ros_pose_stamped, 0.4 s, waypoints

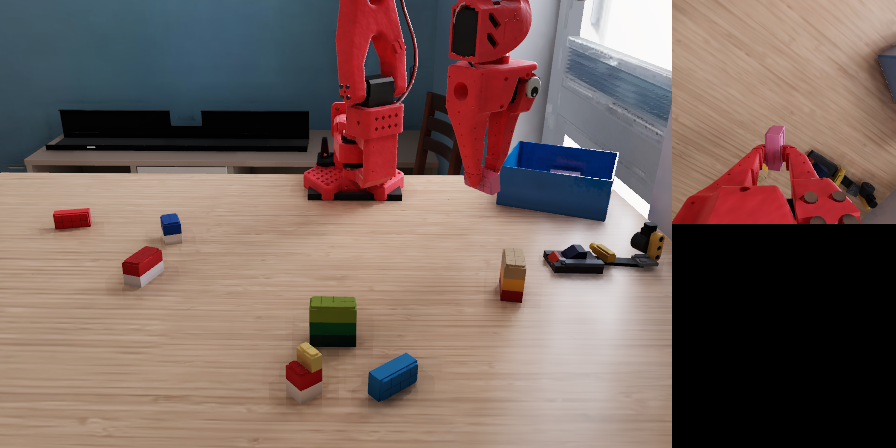R 142 110 77, 1 1 -100, -58 82 0, 11. Camera 652 -14 245, -92 -1 -40, -1 100 0
pose: {position: {x: 0.1421, y: 0.1099, z: 0.0771}, orientation: {x: -0.304, y: 0.953, z: 0.003, w: 0.004}}
gripper: {position: 0.0114}

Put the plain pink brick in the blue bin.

pose: {position: {x: 0.0619, y: 0.2086, z: 0.0755}, orientation: {x: -0.489, y: 0.872, z: 0.009, w: 0.009}}
gripper: {position: 0.0058}
